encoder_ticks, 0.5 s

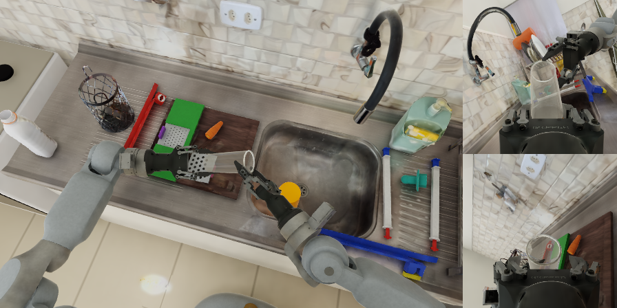R joints -16 55 -47 120 113 15 29, 470 150 296, 63 76 -17, 29 -43 -85, 84. L joints 59 -29 -15 -79 -54 -30 73, 472 227 256, 25 -97 0, -89 -23 -38, 50. Camera 173 102 1025, 40 11 -91, 27 -96 0
1863,2677,1509,3413,3334,2223,2374,84,2714,1715,1877,1148,1434,1704,2874,50

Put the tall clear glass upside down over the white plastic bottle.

1848,2602,1514,3490,3336,2230,2371,84,2768,1839,1831,1099,1444,1765,2811,9
